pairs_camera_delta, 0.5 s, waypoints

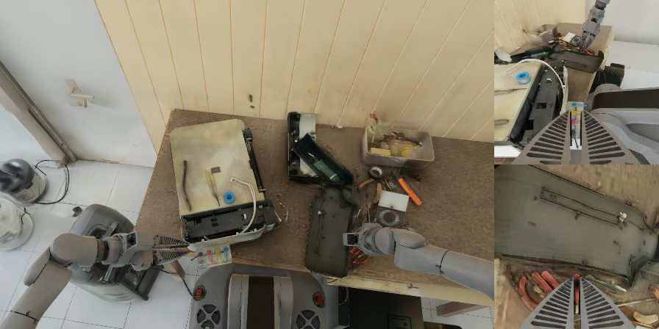R 392 265 1271, -2 18 98, 1 -98 18, 6. L -186 253 1060, 75 14 65, 23 86 -45, 14. Camera 1277, 1 -50 -87

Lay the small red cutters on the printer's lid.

R: position x=+0 y=-20 z=-21 rotation rx=+1.2 ry=+0.3 rz=-0.1 grip=-6 | L: position x=+0 y=+0 z=+0 rotation rx=+0.0 ry=+0.0 rz=+0.1 grip=+1
